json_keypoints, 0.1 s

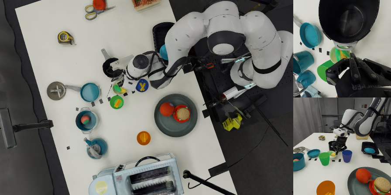R 641 -158 43, 33 7 -94, -93 -17 -33, 4. Camera 586 53 1369, -3 -8 -100, -95 32 0
{"arm": {"points": [602.4, -166.0, 155.8, 652.4, -155.8, 46.5, 630.4, -159.7, 38.7]}}

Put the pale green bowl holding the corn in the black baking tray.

{"arm": {"points": [594.7, -155.7, 177.4, 642.2, -146.5, 67.1, 623.5, -149.9, 60.6]}}
